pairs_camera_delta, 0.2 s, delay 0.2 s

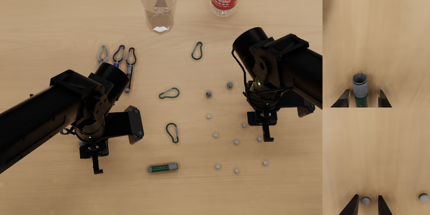R 204 11 894, 6 36 93, 0 93 -36, 17. L -141 74 888, -5 37 93, 16 92 -35, 27. Camera 864, -5 -35 -94

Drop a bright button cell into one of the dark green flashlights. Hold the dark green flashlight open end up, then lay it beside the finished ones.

R: position x=+0 y=-1 z=+4 rotation rx=+0.3 ry=-0.4 rz=-0.3 grip=-3 | L: position x=+0 y=+0 z=+0 grip=-4
